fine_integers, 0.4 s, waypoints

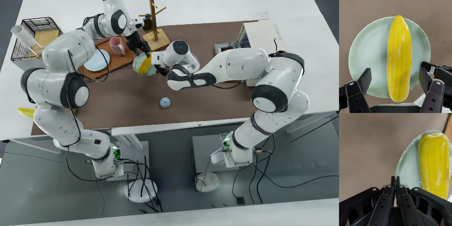R 412 44 140, 30 33 -90, 66 61 44, 4. L 492 120 192, -20 -30 -93, -49 -80 36, 75. Camera -229 14 1065, 37 -2 -93, -8 -100 -2
41204,4405,13999,11525,26870,6489,358,49158,12044,19210,26782,-7548,-1543,7534

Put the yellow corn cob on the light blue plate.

41215,4415,13989,11525,26879,6484,0,47731,10252,14674,26577,-7811,-1587,7578
